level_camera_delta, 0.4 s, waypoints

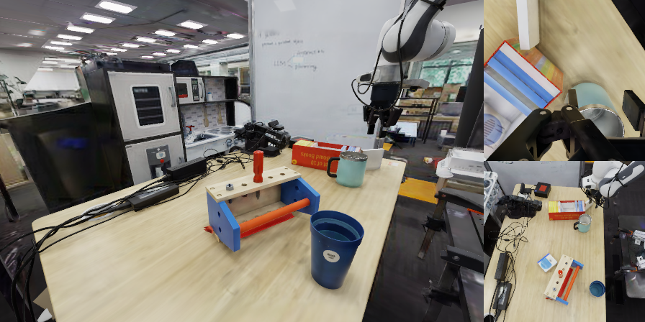R 475 159 704, 2 100 0, 17 -1 -99, 49. Camera 342, -1 34 94, 100 1 0

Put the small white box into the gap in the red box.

R565532597500499502501
